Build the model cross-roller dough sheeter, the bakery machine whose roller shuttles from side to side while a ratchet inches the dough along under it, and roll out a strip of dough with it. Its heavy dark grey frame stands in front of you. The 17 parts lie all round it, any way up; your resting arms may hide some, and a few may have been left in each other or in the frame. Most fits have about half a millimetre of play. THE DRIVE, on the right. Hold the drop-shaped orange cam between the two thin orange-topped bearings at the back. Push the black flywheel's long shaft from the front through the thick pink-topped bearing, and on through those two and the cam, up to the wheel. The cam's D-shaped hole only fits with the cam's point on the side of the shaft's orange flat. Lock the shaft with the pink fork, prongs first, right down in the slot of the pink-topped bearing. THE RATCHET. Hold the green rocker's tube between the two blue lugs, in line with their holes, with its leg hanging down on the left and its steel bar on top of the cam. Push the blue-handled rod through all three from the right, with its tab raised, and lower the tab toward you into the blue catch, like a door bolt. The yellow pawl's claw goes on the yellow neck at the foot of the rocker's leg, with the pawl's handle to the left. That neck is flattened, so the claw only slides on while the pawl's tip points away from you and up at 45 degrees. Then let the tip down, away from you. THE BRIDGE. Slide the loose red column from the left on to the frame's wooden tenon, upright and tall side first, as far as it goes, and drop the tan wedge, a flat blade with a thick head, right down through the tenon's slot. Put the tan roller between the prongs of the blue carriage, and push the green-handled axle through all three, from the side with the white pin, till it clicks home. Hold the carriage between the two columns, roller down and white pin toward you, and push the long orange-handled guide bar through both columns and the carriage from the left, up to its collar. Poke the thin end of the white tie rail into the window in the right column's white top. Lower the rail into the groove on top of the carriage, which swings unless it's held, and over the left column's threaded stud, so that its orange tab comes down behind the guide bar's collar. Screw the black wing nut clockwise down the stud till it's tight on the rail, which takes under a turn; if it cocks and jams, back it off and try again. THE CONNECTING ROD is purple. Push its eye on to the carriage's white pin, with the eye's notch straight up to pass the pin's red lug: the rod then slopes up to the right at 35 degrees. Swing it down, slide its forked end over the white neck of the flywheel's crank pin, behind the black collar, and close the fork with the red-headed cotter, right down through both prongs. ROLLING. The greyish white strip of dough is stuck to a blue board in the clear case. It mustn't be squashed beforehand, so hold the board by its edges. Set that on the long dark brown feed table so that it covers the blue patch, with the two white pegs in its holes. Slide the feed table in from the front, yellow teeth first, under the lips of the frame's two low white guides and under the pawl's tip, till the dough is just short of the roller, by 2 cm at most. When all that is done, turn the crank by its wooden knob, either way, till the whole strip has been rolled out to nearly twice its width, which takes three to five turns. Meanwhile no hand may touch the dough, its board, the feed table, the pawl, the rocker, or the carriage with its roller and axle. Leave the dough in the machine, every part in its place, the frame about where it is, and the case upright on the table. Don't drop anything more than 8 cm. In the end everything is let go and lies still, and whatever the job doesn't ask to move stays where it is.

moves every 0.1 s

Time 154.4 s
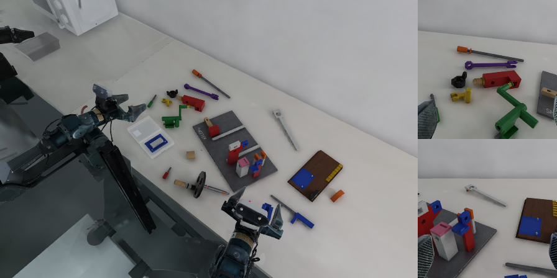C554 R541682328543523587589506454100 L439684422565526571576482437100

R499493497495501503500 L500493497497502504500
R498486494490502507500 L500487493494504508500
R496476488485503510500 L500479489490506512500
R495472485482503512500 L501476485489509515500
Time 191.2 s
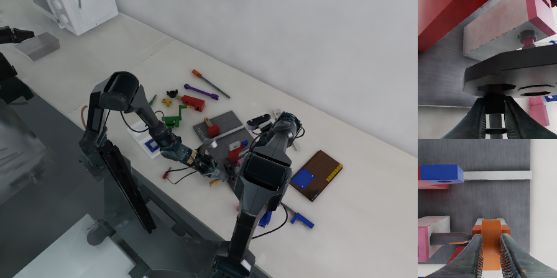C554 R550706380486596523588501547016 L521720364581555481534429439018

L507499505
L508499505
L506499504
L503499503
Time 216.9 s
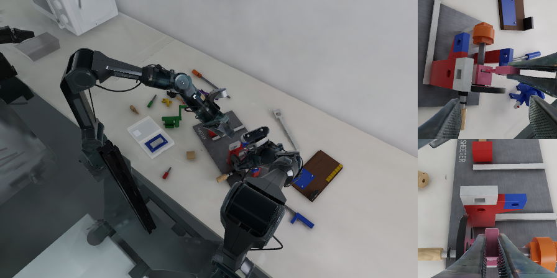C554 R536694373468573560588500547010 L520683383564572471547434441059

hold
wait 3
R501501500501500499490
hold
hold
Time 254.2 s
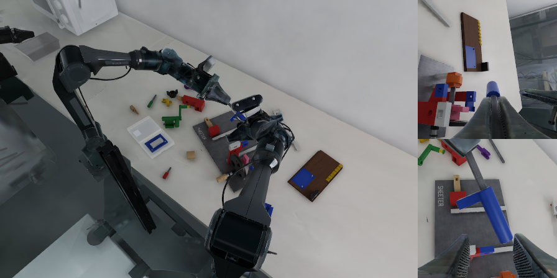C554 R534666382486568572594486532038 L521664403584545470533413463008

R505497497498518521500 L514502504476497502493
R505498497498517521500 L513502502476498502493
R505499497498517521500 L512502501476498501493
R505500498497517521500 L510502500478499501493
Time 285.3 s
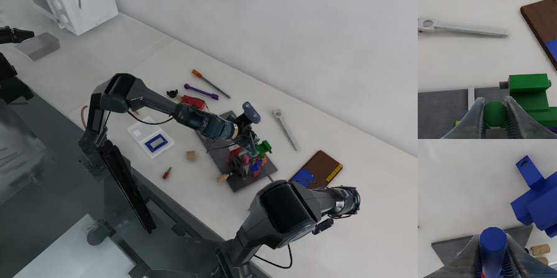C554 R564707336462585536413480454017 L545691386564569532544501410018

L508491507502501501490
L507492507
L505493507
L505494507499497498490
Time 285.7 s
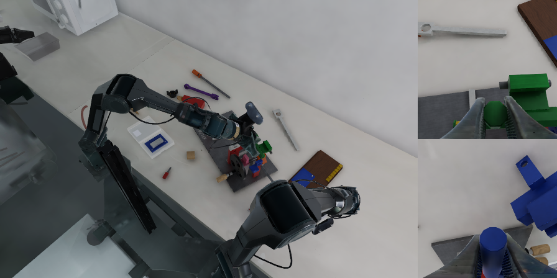C554 R564707336462585536413480454017 L546691386564570532540505409018

L504494507498496498490
L504494507498496498490
L504494507498496498490
L504494507499497498490
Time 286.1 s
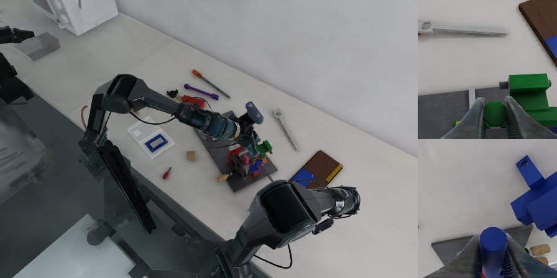C554 R564707336462585536413480454017 L546691386563571532542504409018

L504494506499498498490
L503493506499498498490
L503492504499499497490
L504488501499500496490
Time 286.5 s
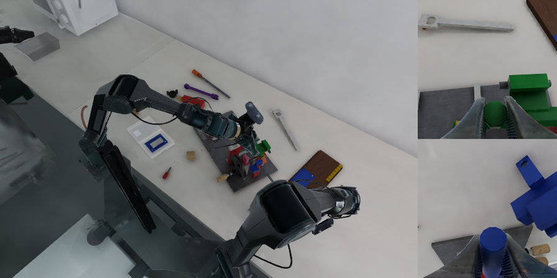C554 R564707336462585536413480454017 L545693388560572534544506410018

L504489500499500496490
L504489499499500496490
L504490499499500497490
L503492499
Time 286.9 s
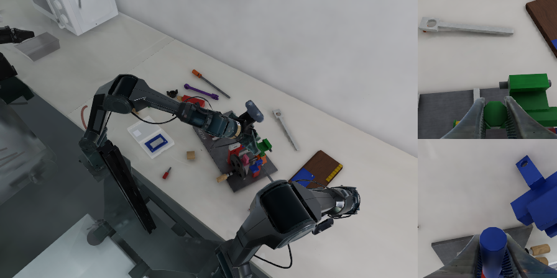C554 R564707336462585536413480454017 L546691388562571534544504410018

L502495499
hold
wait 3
L500500500500501500490
L501498499500502499490
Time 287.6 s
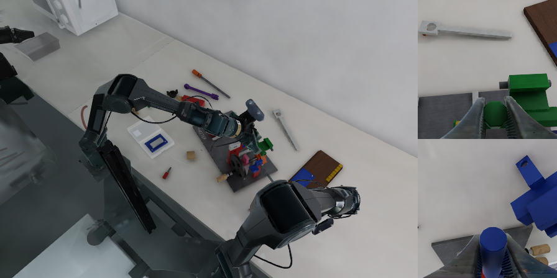C554 R564707336462585536413480454017 L546690388563570533544503410018

hold
hold
L498502500
L498503501
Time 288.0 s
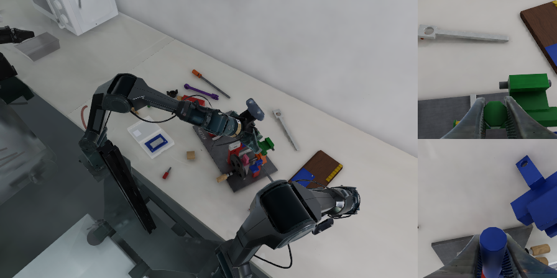C554 R564707336462585536413480454017 L547689387564570532543502410018

L497505500
L496505499
L496506498
L496505497
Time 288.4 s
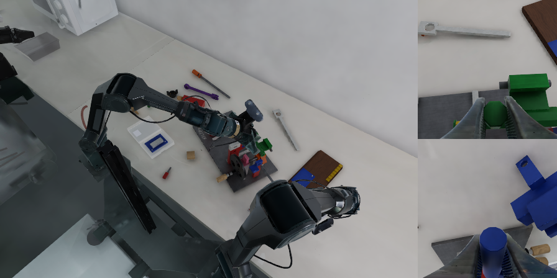C554 R564707336462585536413480454017 L546691388563570532542503410018

L497503497
L498501497
L499500496
L500500496
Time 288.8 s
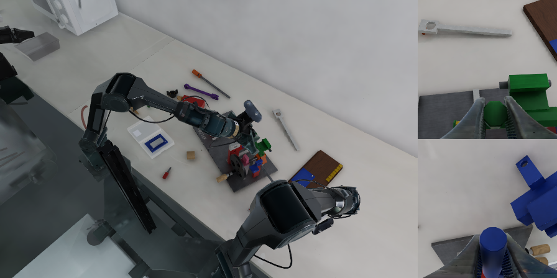C554 R564707336462585536413480454017 L545691388563570533543503410018

L500500495
L501500494
L501500494
L501500495
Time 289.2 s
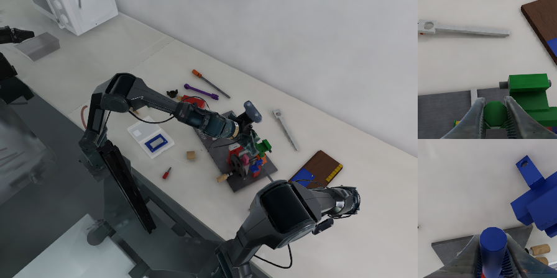C554 R564707336462585536413480454017 L545691387564570532542503409018

L501500497
L501500498
hold
hold
L500502499
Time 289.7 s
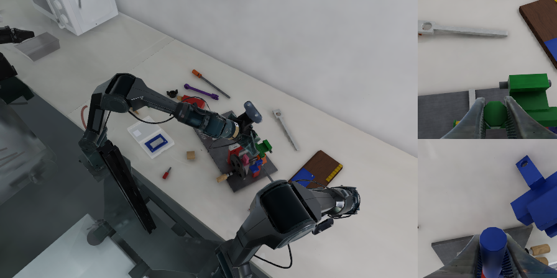C554 R564707336462585536413480454017 L545691386564570532542502409018

L498504499499498500490
L497506500
L495507500498497500490
L494509500
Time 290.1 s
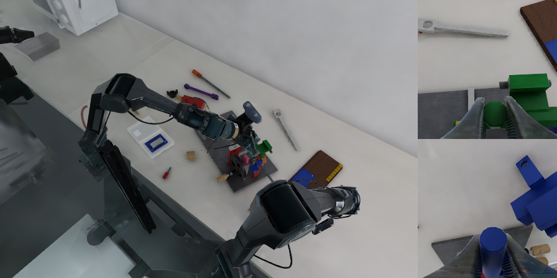C554 R564707336462585536413480454017 L545691386564569532545501410018

L494509500498498500490
L495506499
L496505499
L498502498
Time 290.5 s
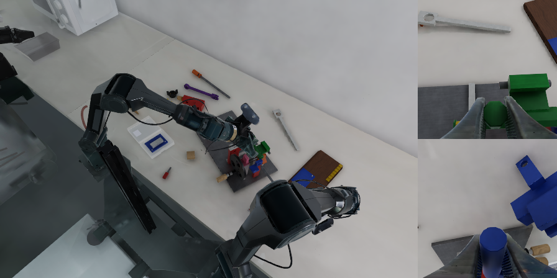C554 R564707336462585536413480454017 L544693386564570533546500411018

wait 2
L501496500
L503493501500500499490
L505490501500500498490
L507488501
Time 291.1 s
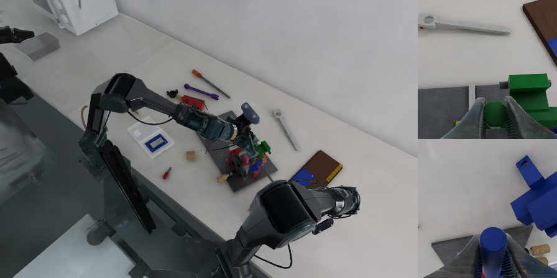C554 R564707336462585536413480454017 L544692386564569533546500411018

L506489503501501499490
L505492503502503501490
L502497505503503502490
L501499505
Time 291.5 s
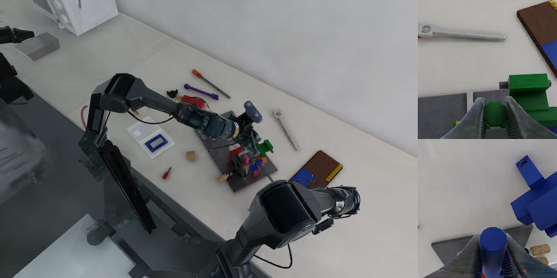C554 R564707336462585536413480454017 L546690385565569532542502409018

L500500506
L500500506
L500500506
L500500506
L500500504
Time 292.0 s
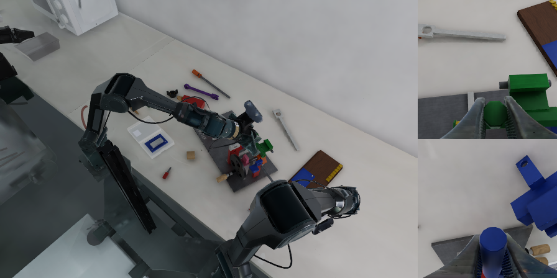C554 R564707336462585536413480454017 L546690386565569532542502409018

L500501503
L500501502
hold
hold
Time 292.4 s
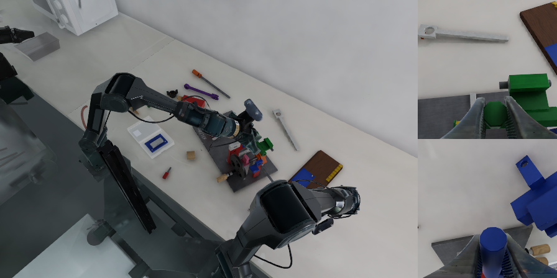C554 R564707336462585536413480454017 L546689387565569532543502410018

hold
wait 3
L500502500500500501490
L501503501500500502490
L502504501500500503490
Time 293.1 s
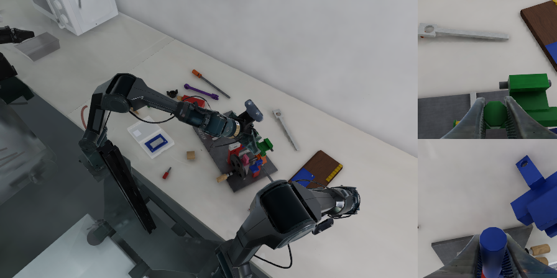C554 R564707336462585536413480454017 L546690387564570532543503410018

L502504502
L501503502
L500502502
hold
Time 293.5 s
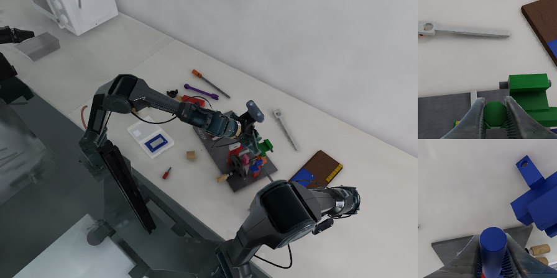C554 R564707336462585536413480454017 L546691387563571532543503410018

hold
L499501500
L498503500
L497504499
L496506498
L497504498
L498501497
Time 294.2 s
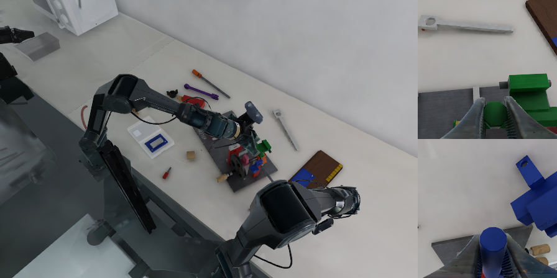C554 R564707336462585536413480454017 L545693388561571533544504410018

L500498496
L501498496
L501497495
L502497494
L502498494
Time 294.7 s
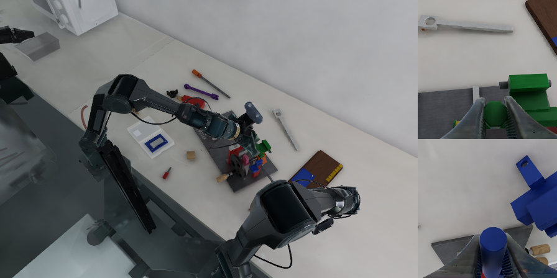C554 R564707336462585536413480454017 L545693387562571533544504410018

L502498494
L502498495
L501498496
L501498497
L501498497
L500499497500500499490
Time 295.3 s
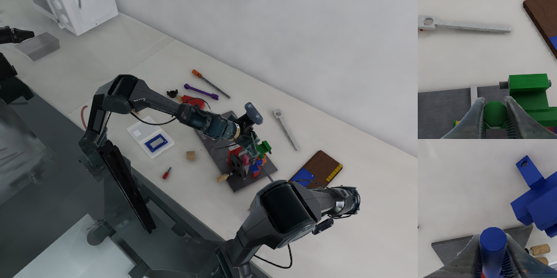C554 R564707336462585536413480454017 L545693387562571533543504410018

L499501497499499499490
L498503498
L496504499498498500490
L495504498498498499490
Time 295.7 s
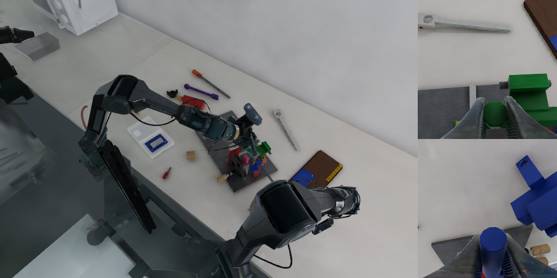C554 R564707336462585536413480454017 L545694386562571533545502411018

L495504498498498499490
L496502499
L498500499
hold
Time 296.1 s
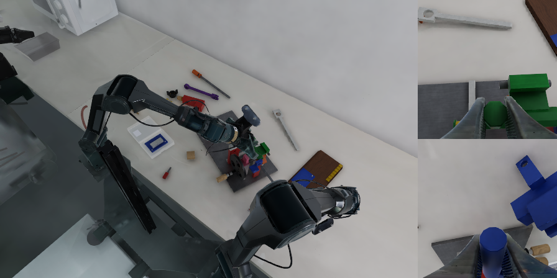C554 R564707336462585536413480454017 L544695386562571533546501411018

hold
hold
hold
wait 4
R500499501501500499490 L498502499
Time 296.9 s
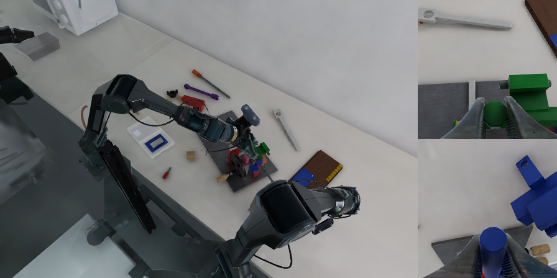C554 R564707336462585536413480454017 L543695386562571533546501411018

R500499501501500498490 L496504499
L495506498
L495507498
L496506498500499499490
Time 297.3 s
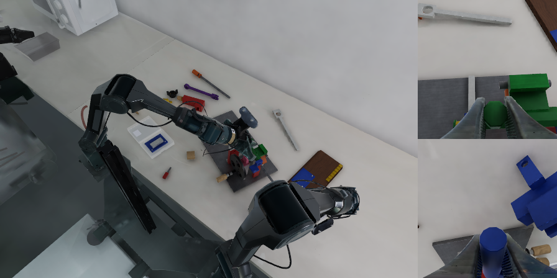C554 R564706336463585537413482455017 L542696385562571533546501411018

L496506498
L497504499
L498502499
hold
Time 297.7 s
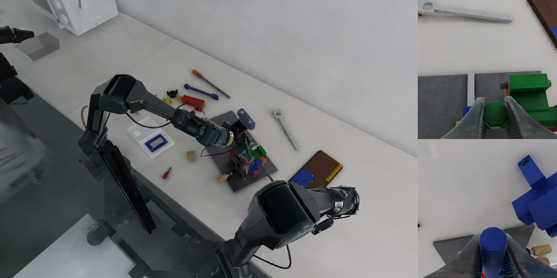C554 R564706336463585537413482454017 L541698384563570534547500412018

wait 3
R499500501 L499498500
R498501502500499500490 L498497500
R498501502 L498497500
hold
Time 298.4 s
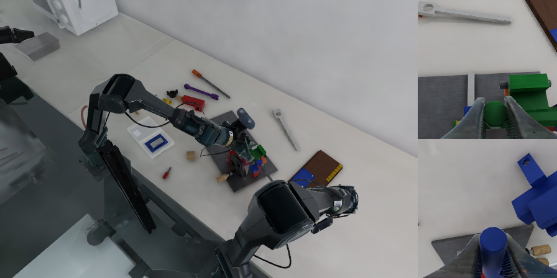C554 R563706337463585537413482454017 L541697384563570533547500412018

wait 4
R499500501
hold
hold
R499500502
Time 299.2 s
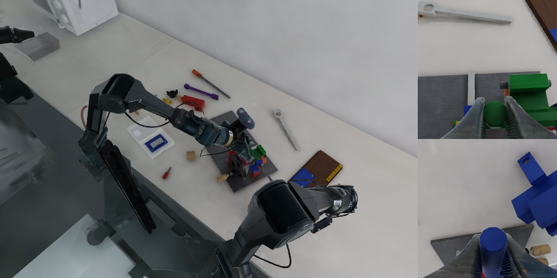C554 R563706337463585537413482453017 L541697384563570533547500412018

R499500503
R498499504
R498499504501501501490
R499499503
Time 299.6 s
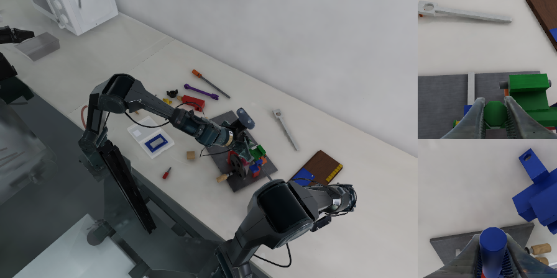C554 R563706338463585537413483453017 L540697384563570533547500412018

R499499502
R498500503
R496500506
R496500507
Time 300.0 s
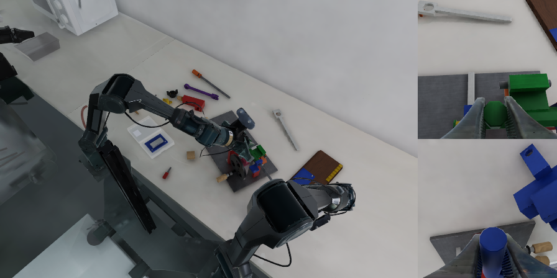C554 R562706339463585538413483453017 L540697384563570533547500412018

R495500507
R495500507
R496500507
R497499504
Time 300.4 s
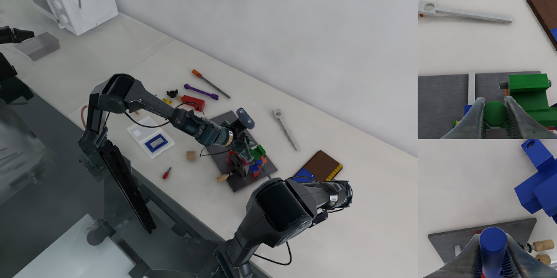C554 R561706341463585538413483453017 L540697384563570534547500412018

R498499503
R498499503
R498499503
R498499503
R498499503
R498500503
R499500502
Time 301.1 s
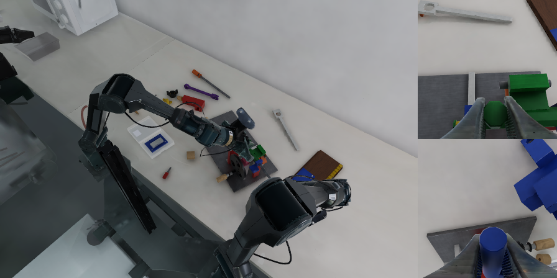C554 R560706342463585538413482454017 L540697384563570534547500412018

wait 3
R499499502 L500501500
R497499506 L500501501
R495499509
R494499511
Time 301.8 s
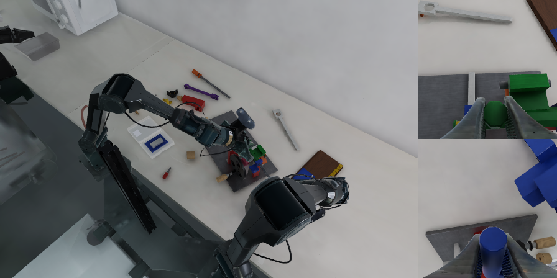C554 R559706344463585538413482454017 L540697384563570534547500412018

R495499509
R496499509
R496499509
R495499509
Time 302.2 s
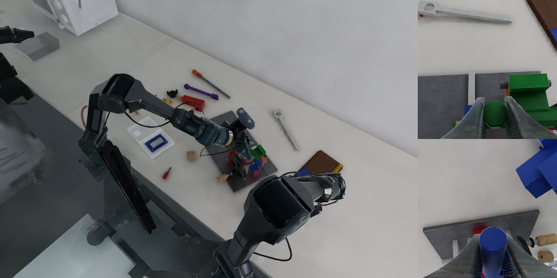C554 R558706346463585538413482454017 L540697384563570534547500412018

R497499507
R499499504
R500499502
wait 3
L500500501500500500514
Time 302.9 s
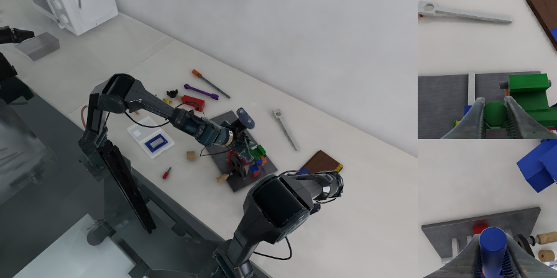C554 R557706347463585538413482454017 L541697384563570534547500412019

L500501500499500500509
L500500500499500500506
hold
hold
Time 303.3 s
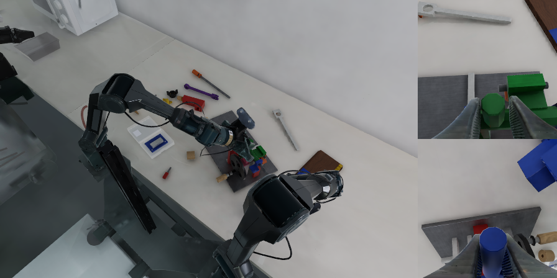C554 R557706348463585538413482454017 L541696384563570533547500411026

hold
hold
hold
R498499504
R495499508
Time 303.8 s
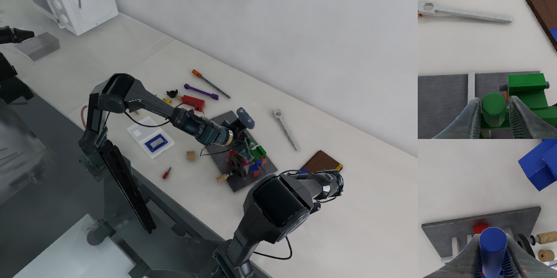C554 R557706348463585537413483453017 L540697384563570533547499412026

R494499511
R493500511
R494501510
R494501509
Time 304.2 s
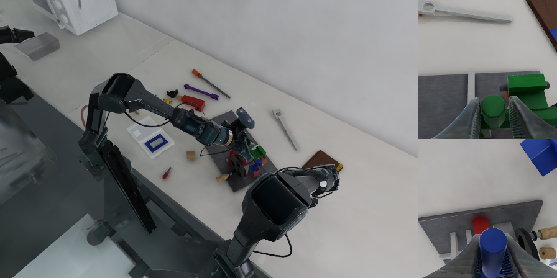C554 R556706351463585537413482454017 L540697384563570533547499412026

R495501509
R495501509
R495501508
R497501505
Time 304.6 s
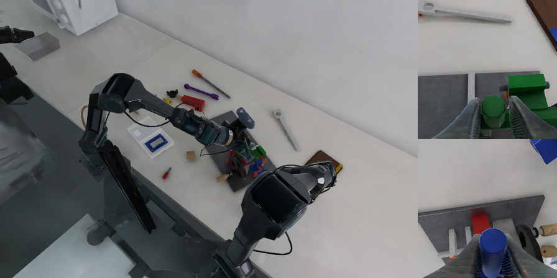C554 R554706353463585537413482454017 L540697384563570533547499412026

R498501503
R498501503
R498501503
R498501503
R499501502
hold
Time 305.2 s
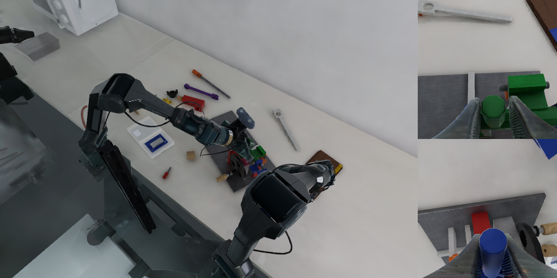C554 R554706354463585537413482454017 L540697384563570533547499412026

hold
hold
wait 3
R498501503502501501490
R496501506503501502490
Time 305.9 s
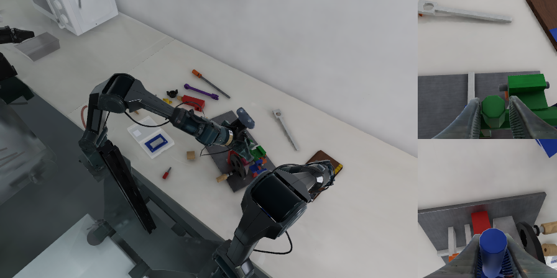C554 R554706355462584538413482454017 L540697384563570533547499412026

R495501509503500501490
R495500510
R495500509
R495500509
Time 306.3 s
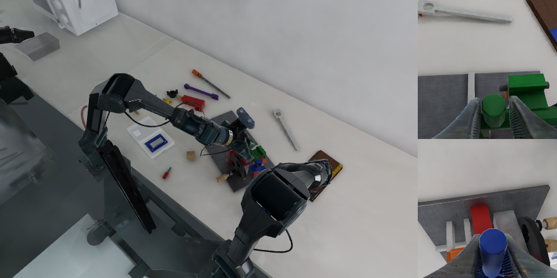C554 R552706358462583540413483454017 L540697384563570533547499412026

R495500509
R495500509
R495499509
R495499508
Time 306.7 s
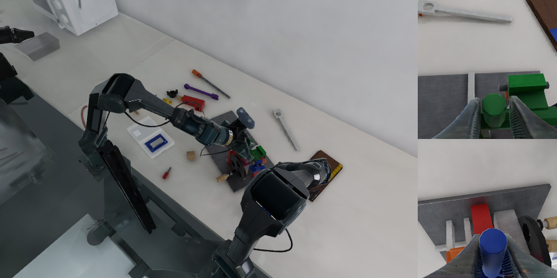C554 R552706358462584540413483454017 L540697384563570533547499412026

R495499508
R496499508
R497499505
R498499503
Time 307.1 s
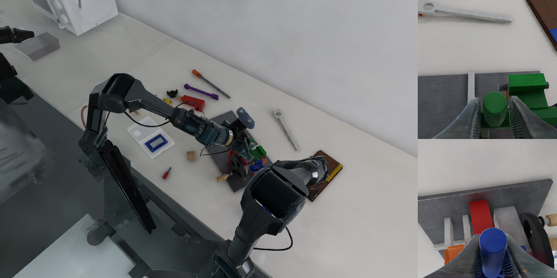C554 R551706360462583540413483454017 L540697384563570533547499412026

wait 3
R499499502
R499499503
R499499502
hold
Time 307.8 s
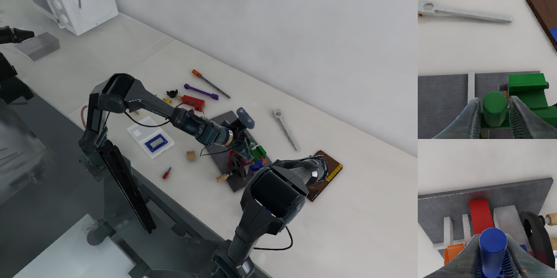C554 R551706360462583540413483454017 L540697384563570533547499412026

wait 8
R500500501501500497490
R500500501503500493490
R501500502505500490490
R501501501506500488490
R501500501506500488490
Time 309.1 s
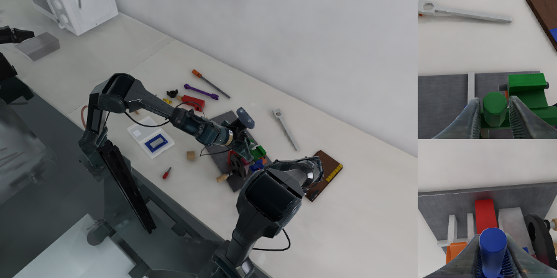C554 R551706360469585543412492453017 L540697384563570533547499412026

R501500501506500488490
R501500501506500488490
R501501501506500488490
R501501501506500488490
